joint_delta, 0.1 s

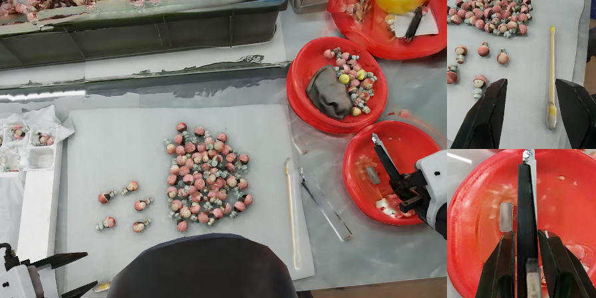R joints 37 -64 -26 -18 57 24 23, 184 -321 43, 65 15 -75, 21 -98 -2, 17. L joints 37 73 14 -3 -48 -30 -72, 129 201 73, 22 -87 -43, -97 -24 1, 40. Camera 98 -4 675, 29 -5 -95, -17 -99 0

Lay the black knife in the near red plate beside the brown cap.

R490498503520488487511483 L500500500500500500500501
